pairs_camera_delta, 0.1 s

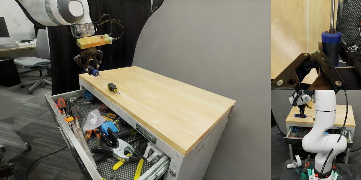R -210 -93 664, 6 84 54, -75 40 -53, 35. Camera 265, 7 -91 -41

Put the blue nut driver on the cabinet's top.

position x=+26 y=-13 z=+33 rotation rx=-2.0 ry=+0.2 rz=-0.8 grip=-35
